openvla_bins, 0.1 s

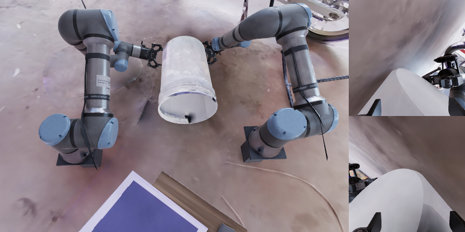R 156 -370 1345, -85 51 12, 53 80 28, 87. L -58 -373 1336, 93 14 33, 26 -90 -34, 87. Camera 1104, 1 -45 -89

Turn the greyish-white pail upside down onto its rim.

128 128 127 128 128 128 254 128 127 127 128 128 128 254
